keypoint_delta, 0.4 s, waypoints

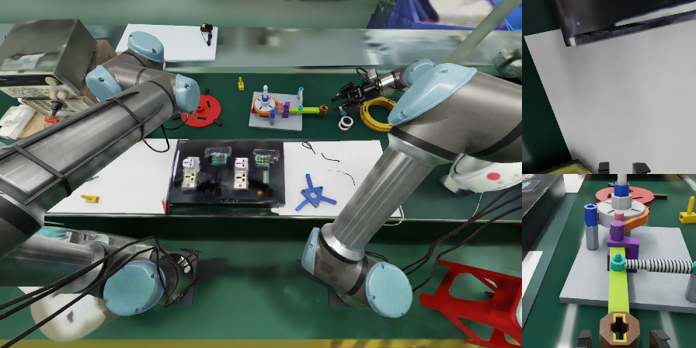R 315 666 596, -84 55 -1, -1 0 100, 45. L -411 589 423, -46 88 -12, -22 -24 -95, 20. Camera 753, 0 93 38, 100 0 0

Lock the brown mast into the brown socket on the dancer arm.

R500500500500500496500500505 L303534401573523485566520496
